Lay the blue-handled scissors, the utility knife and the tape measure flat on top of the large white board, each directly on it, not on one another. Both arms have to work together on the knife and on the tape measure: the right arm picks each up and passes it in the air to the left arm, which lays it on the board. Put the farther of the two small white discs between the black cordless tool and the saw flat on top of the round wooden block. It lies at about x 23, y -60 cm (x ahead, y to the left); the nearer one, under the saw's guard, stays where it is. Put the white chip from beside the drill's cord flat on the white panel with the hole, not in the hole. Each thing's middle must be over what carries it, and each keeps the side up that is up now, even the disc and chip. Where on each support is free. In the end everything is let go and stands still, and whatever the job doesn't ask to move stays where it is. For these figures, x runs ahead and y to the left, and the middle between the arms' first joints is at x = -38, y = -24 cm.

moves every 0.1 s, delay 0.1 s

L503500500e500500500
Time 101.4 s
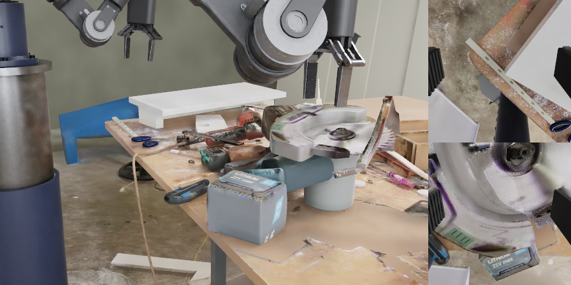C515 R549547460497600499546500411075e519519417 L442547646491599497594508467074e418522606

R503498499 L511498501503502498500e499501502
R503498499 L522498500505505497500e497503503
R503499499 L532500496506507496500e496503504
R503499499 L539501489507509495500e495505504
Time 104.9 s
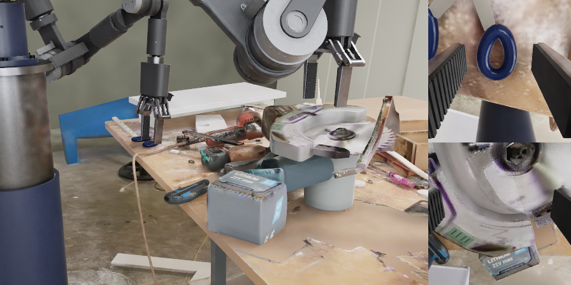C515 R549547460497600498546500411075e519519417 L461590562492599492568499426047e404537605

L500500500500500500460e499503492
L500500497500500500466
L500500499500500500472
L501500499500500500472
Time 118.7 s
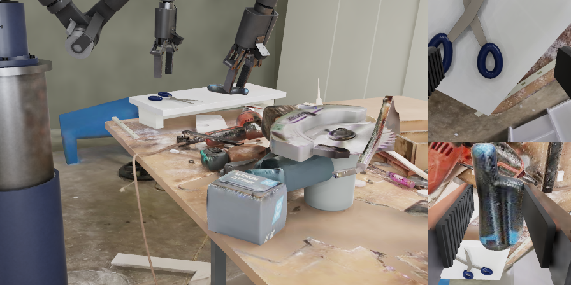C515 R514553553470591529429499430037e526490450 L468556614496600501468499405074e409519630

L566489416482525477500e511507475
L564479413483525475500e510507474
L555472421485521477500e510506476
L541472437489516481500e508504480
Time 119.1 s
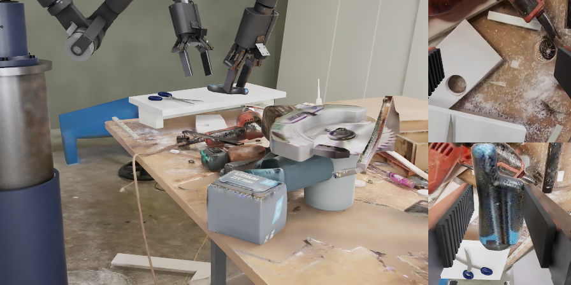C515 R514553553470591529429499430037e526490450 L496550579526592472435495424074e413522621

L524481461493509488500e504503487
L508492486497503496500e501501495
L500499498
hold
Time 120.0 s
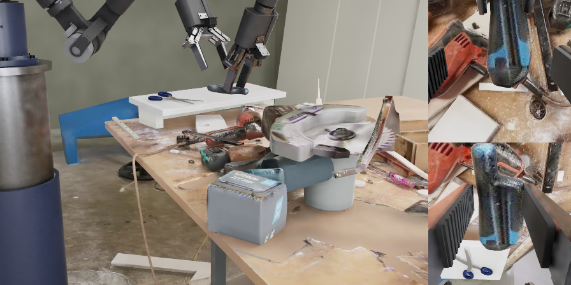C515 R514553553470591529429499430037e526490450 L504545565535585460426499433064e414524616

L498510494e495500509
L500510495e497497511
L503512499
L504512496
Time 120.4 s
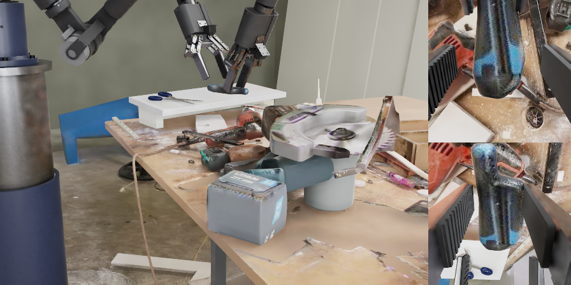C515 R514553553470591529429499430037e526490450 L504549561535584460426499433059e413525617

L504511495
L502507497e500497506
L501503498e500495510
L500502502501500500460
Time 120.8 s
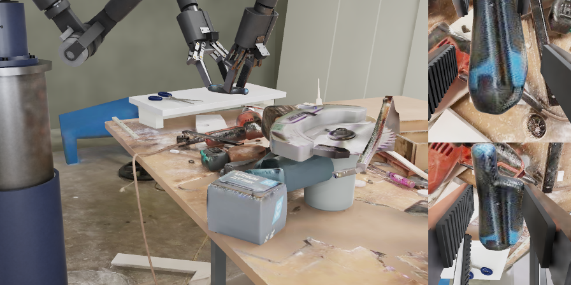C515 R514553553470591529429499430037e526490450 L506553559535584460426499433059e412525617

L500501501501500500460
L500500501500500500460
L500500500500500500461
L500500500500500500461
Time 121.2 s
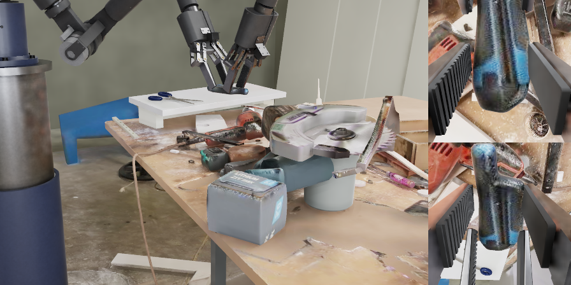C515 R514553553470591529429499430037e526490450 L506553560535585460426500433041e412524618

L500500500500500500461
R500500500500500500523
R500500500500500500523
R500500500500500500521
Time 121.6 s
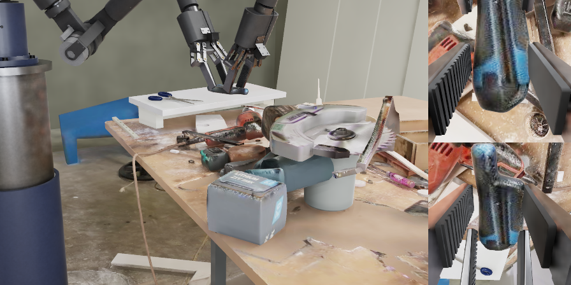C515 R514553553470591529429499430044e526490450 L506553560535585460426500433041e412524619

R500501500500499500507
hold
hold
hold
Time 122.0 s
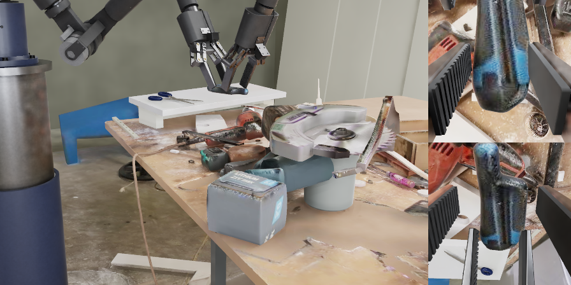C515 R514553553470591529429499430057e526490450 L506553560535585460426500433041e412524619

R503490496500500500518 L498493502
R507480493500500500518 L497485503
R509475493500500500513 L498482504
R509475492 L498482504
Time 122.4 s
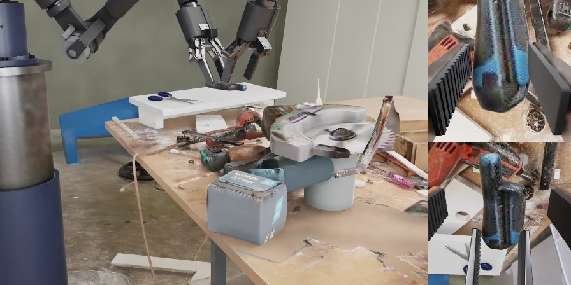C515 R515548551470591529429499430072e527488449 L505550561535585460426499433041e413523619

R506486496 L499490503e503492508
R503497500 L501497501e501495507
hold
hold
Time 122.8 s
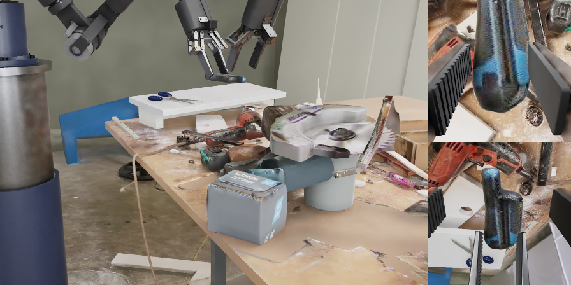C515 R517542550470591529429499430073e528484448 L505546562535585460426499433041e414521622

hold
L501507519500499501490e495500508
L503525569501495503490e479500529
L499541628503490504490e461497550
L487543669504486504490e447492562
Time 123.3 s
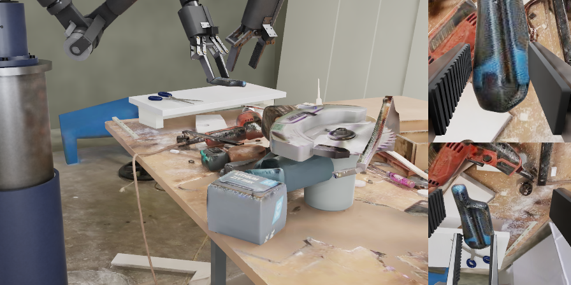C515 R517542550470591529429499430073e528484448 L505553581535586462428499431041e408520629

L487524607502490502490e466493538
L480514607502490501490e465490534
L472510626502491498490e458486538
L472505604503490499490e464488530
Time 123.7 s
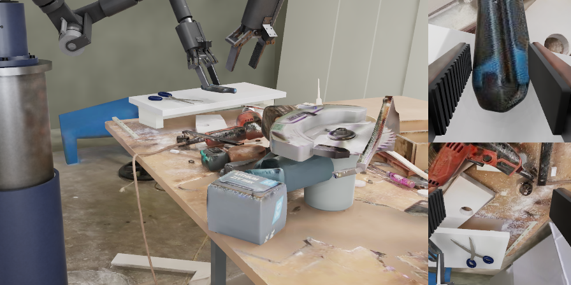C515 R517542550470591529429499430073e528484448 L501562625537587468436499423041e394518646

L486501543502495500490e485494512
L497500508
hold
hold
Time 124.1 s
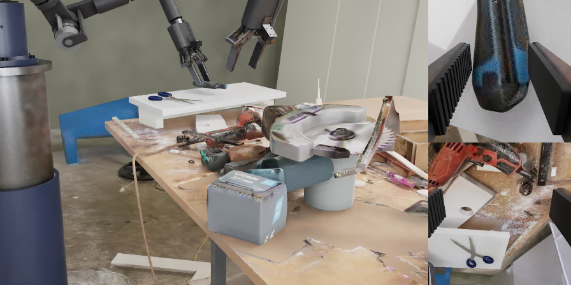C515 R517542550470591529429499430073e528484448 L494564652541588474444502418041e385514653

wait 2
L500506500
L500513500
L500515499
L499515499
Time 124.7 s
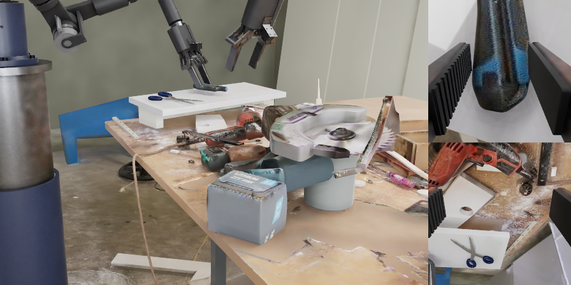C515 R517542550470591529429499430073e528484448 L494566652541587474443503418041e384515653

L499508500
L499503500499500500520
L500501500499500500520
L500501500500500500518
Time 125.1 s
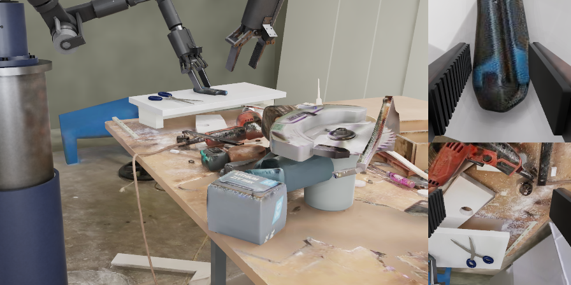C515 R517542550470591529429499430073e528484448 L494569652541587474443502418047e384517652

L500500500500500500507
hold
hold
hold
L497485502500500500517
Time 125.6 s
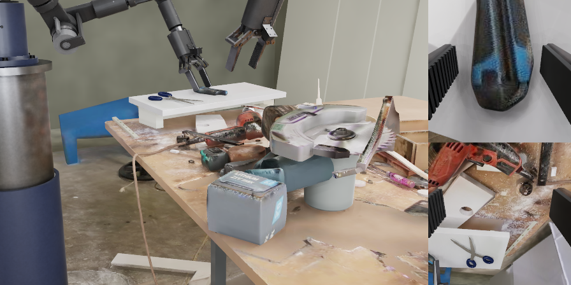C515 R517542550470591529429499430073e528484448 L494569652541587474443502418058e384517652

L494471504500500500517
L494465506501500500512
L493465507
L497479505
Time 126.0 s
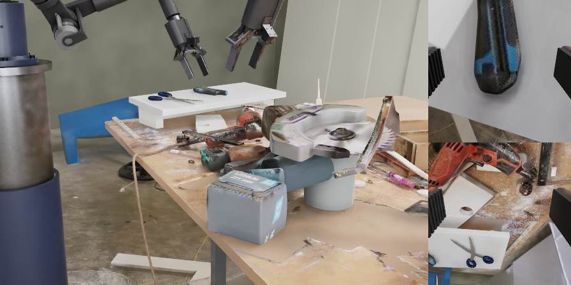C515 R517542550470591529429499430073e528484448 L491559653540588474443501418074e384513655

L500494503
hold
hold
R497504498499499498500e500501499
R489514493496495494500e498501503
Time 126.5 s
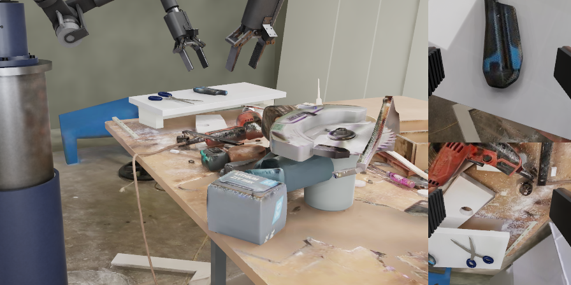C515 R517543550471591529429499430073e528484449 L491555654541588474443502418074e384511656

R479528486492490488500e496501508
R472538480489485483500e494500512
R469543474488480479500e492499516
R470543469488476475500e491499518
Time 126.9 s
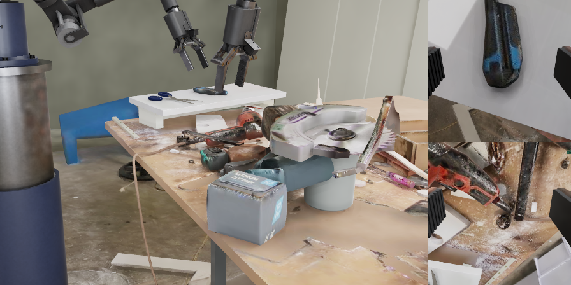C515 R509556542486598513442503419073e526485452 L491555654541588474443502418074e384511656

R474540466489473472500e490498520
R478535466491471471500e489496521
R482528468493470472500e489495522
R484521471495469474500e488494521
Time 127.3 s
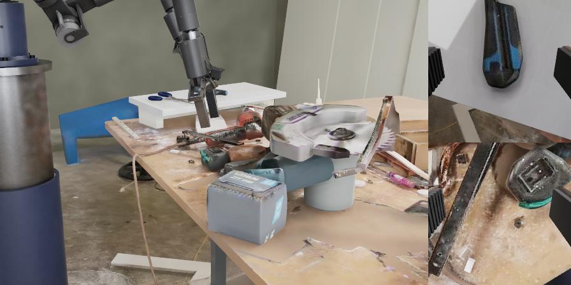C515 R500572528527596501480506402073e522484460 L491555654541588474443502418074e384511656

R486514476498469477500e489493520
R486508480499471481500e489493519
R488504482499474484500e490493517
R489502486500478488500e491494515
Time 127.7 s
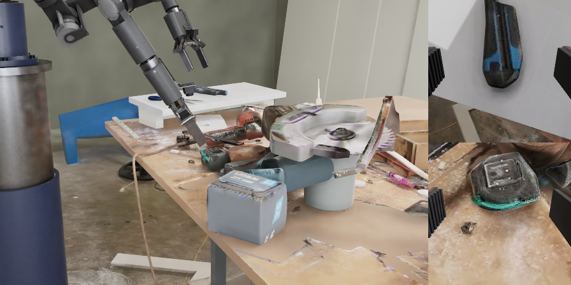C515 R496578518553583516525503403073e518481468 L491555654541588474443502418074e384511656

R491501490500484492500e493495511
R495500494500491495500e495497507
R498500498500496498500e498499503
hold
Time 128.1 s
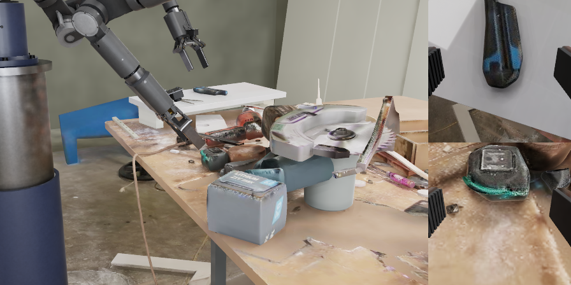C515 R493578515558577527543499410073e515480472 L491555654541588474443502418074e384511656

hold
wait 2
R504503502
R508507504
R510509504500499500500
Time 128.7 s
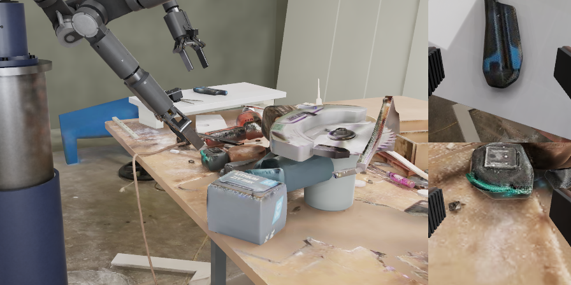C515 R493579515557577528545500411073e515480472 L491555654541588474443502418074e384511656

R510509503e508510487
R510509503e507513486
R508512502
R508511503
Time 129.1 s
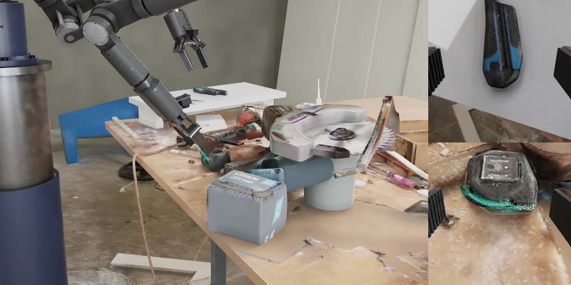C515 R498582517557577529546499411073e518482468 L491555654541588474443502418074e384511656

R508511503
R507510502
R505506501e503509492
R503504501e503509491
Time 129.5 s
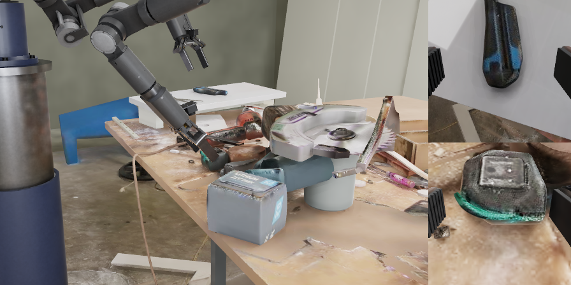C515 R500586519557577529546499411073e518484466 L491555654541588474443502418074e384511656

R500503499500500501460
R500501499500500500460
R501500500500500500460
R500500500500500500460
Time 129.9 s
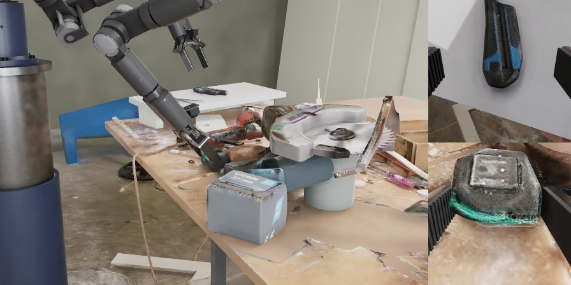C515 R501587519557577529546499411062e519486464 L491555654541588474443502418074e384511656

R500500500500500500460
R499500501500500500460
R497479504
R493460508
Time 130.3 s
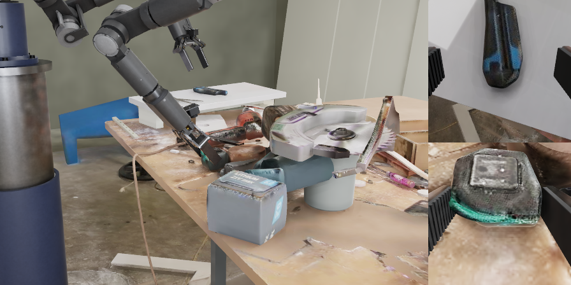C515 R501586518557577528546499411062e519485465 L491555654541588474443502418074e384511656

R494461517
R496469522
R495472522
R495473522
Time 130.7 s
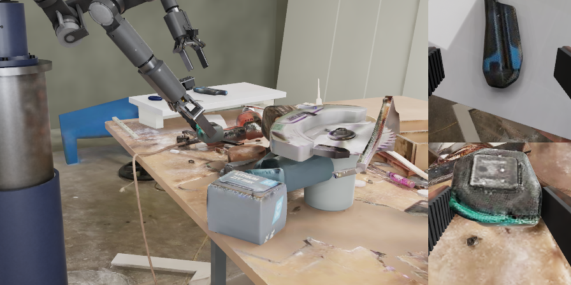C515 R498572524557577528546499411062e518478468 L491555654541588474443502418074e384511656

R497484514e498497504
R499495505e500503499
hold
hold
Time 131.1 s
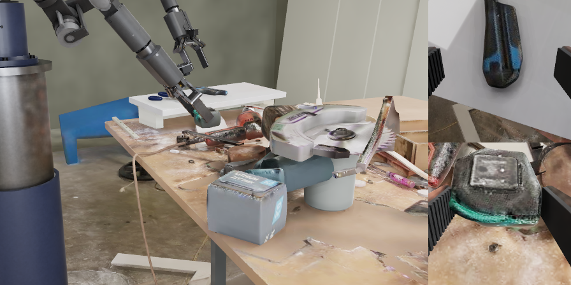C515 R497566529557577529546499411062e517475471 L491555654541588474443502418074e384511656

hold
R499500502500498501490e502499498
R498502509499494502490e504495496
R498504516497489502490e505490495
R496503524496483502490e507485493
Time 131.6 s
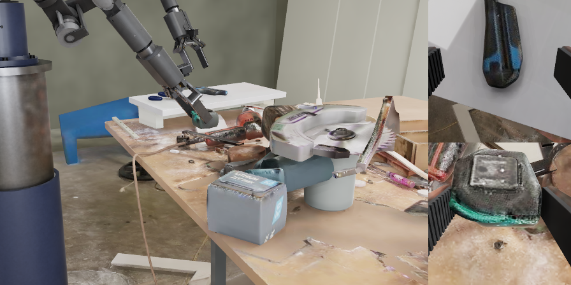C515 R496567531554578531550499414062e518475470 L491555654541588474443502418074e384511656

R496500530497480503490e509481490
R495496534498478503490e511479488
R495490536500476501490e510477487
R495484537502476500490e510476487
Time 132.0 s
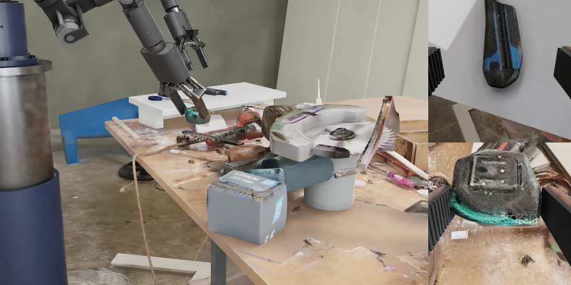C515 R492568544538582542575498434062e521468466 L491555654541588474443502418074e384511656

R496480535503477499490e509477486
R497477533505479499490e508479487
R498477528506483499490e506482488
R501481520505488498490e504487491
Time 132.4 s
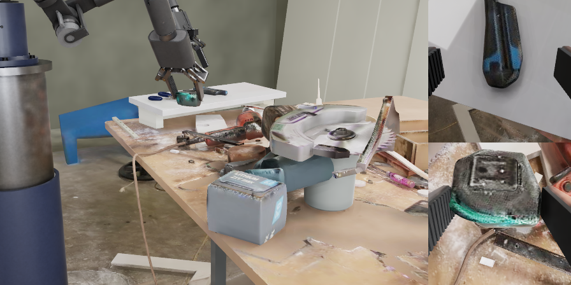C515 R487559561518579558595501469062e525458461 L491555654541588474443502418074e384511656

R501488512503493498490e502492495
R501495504e501497498
hold
hold
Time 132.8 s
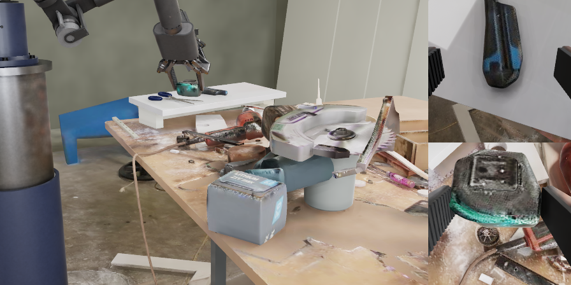C515 R487555566514577563598500478062e526455459 L491555654541588474443502418074e384511656

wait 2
L501501496499501500500e502501499
L503504487498506500500e508501495
L506508474497512501500e518501491
L509510460495517502500e527500486
L511508447494521501500e534498482
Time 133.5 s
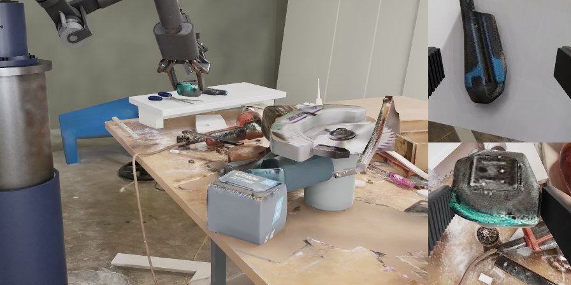C515 R487555566514577563598500478062e526455459 L491558646535587466433499426074e389511653

L511505437492525500500e538496478
L509502430490528500500e542492475
L507496425489530499500e543489472
L503490424489530497500e542488470
